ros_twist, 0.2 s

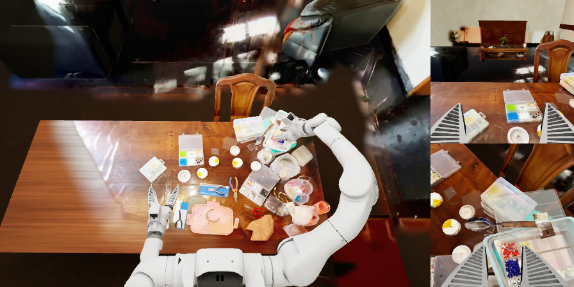R 639 -342 281, 34 27 -90, 75 -66 8, 54. L 345 256 278, 94 -1 -35, -1 -100 1, 119. Camera 50 21 1415, 42 -1 -91, 0 -100 1

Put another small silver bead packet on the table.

right_twist: {linear: {x: -0.001, y: -0.134, z: 0.001}, angular: {x: -0.11, y: 0.07, z: 0.21}}
right_gripper: {position: 0.053}
left_twist: {linear: {x: 0.000, y: 0.000, z: 0.000}, angular: {x: 0.00, y: 0.00, z: 0.00}}
left_gripper: {position: 0.119}
